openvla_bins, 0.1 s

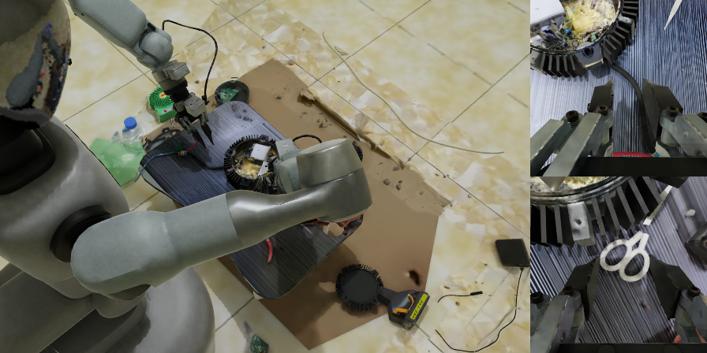R 42 48 1370, -10 21 97, 96 -23 15, 42. L -161 -93 1369, 42 80 42, -72 58 -38, 23. Camera 1187, 0 -55 -84

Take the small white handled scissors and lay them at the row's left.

132 124 121 128 128 128 72 128 128 128 128 128 128 67
